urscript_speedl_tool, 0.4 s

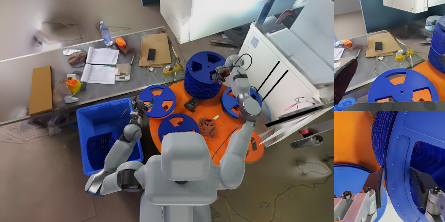R 365 1204 878, -9 96 27, -30 -29 91, 35. L -156 1093 676, 15 26 95, 99 0 -16, 100. Camera 1463, -1 89 46, 100 1 0

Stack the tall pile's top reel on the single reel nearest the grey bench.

speedl(in_tool([0.178, -0.006, -0.019, 0.00, 0.07, -0.24]), a=5) # right
rq_move(255) # right
speedl(in_tool([0.000, 0.000, 0.000, 0.00, 0.00, 0.00]), a=5) # left
rq_move(0) # left
